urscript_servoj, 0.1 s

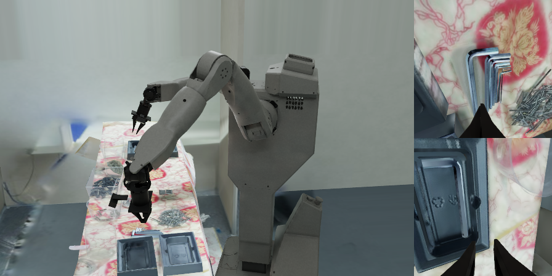R joints -92 -40 87 102 -2 -43 68, 633 -39 108, 36 17 -92, 88 27 40, 18. L joints -17 142 -51 -90 113 33 54, 322 722 69, 4 -24 -97, 16 -96 25, 0. Torso joints -518. Base. Head 22 56. Camera -177 2013 866, 20 -92 -34, -98 -21 0
servoj([-1.6010, -0.7024, 1.5266, 1.7758, -0.0428, -0.7585, 1.1942]) # right
rq_move(203) # right
servoj([-0.3039, 2.4714, -0.8926, -1.5662, 1.9650, 0.5811, 0.9440]) # left
rq_move(255) # left
set_torso([-0.518])
set_base([0.000, 0.000, 0.0000])
set_head([0.3800, 0.9836])

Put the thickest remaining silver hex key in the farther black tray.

rq_move(204) # right
servoj([-0.3061, 2.4773, -0.8926, -1.5982, 2.0185, 0.5826, 0.8340]) # left
rq_move(201) # left
set_base([0.000, 0.000, 0.0001])
